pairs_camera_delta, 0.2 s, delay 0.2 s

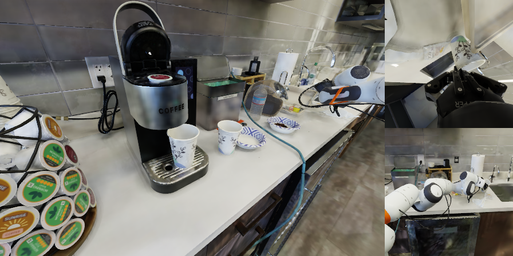R 897 -252 1028, 34 2 94, -49 -85 20, 9. Camera 379, 3 -87 -50

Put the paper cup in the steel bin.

position x=-2 y=-50 z=-53 rotation rx=-4.6 ry=-2.9 rz=-1.9 grip=-8
